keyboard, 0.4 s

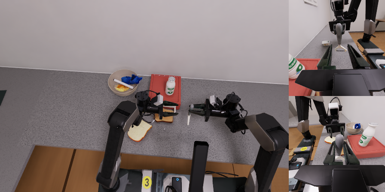R 233 793 419, -98 10 17, 18 6 98, 22. L 151 813 426, 100 0 -9, -9 0 -100, 50. Camera 1002, -1 85 53, 100 1 0

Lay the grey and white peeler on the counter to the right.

R> d42 f37 s12 k8 e14 l19 x17 L> a25 w2
